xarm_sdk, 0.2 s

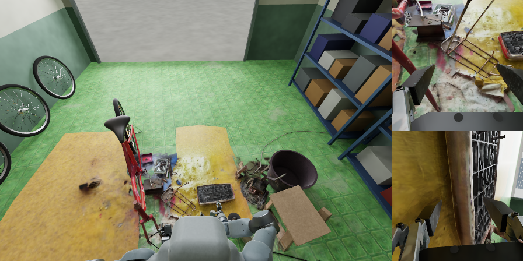R 474 -171 41, 81 6 -58, 58 5 82, 66. L 278 190 265, 81 7 -57, 9 -100 0, 90. Camera -42 2 1548, 67 0 -74, -1 -100 -1
right.set_servo_cartesian([473.8, -170.6, 41.3, 125.4, 0.4, 94.7])
right.set_gripper_position(552)
left.set_servo_cartesian([278.3, 190.5, 265.3, -179.8, -54.9, 4.9])
left.set_gripper_position(752)

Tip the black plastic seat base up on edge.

right.set_servo_cartesian([490.2, -170.5, 34.4, 125.0, 0.9, 95.2])
right.set_gripper_position(504)
left.set_servo_cartesian([278.5, 190.7, 265.2, -179.9, -54.9, 5.0])
left.set_gripper_position(757)
